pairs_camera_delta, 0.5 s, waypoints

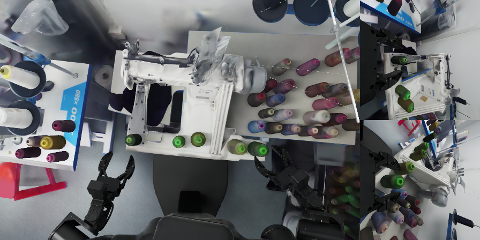R 343 133 885, -43 -62 65, 82 -57 1, 76. L -233 142 860, 17 -76 63, 98 18 -6, 75. Camera 1202, -5 -7 -100

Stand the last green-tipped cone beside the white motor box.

R: position x=+25 y=+36 z=-58 rotation rx=+0.2 ry=+0.2 rz=+0.0 grip=+1 | L: position x=+0 y=+0 z=+0 rotation rx=-0.1 ry=+0.0 rz=+0.0 grip=+1
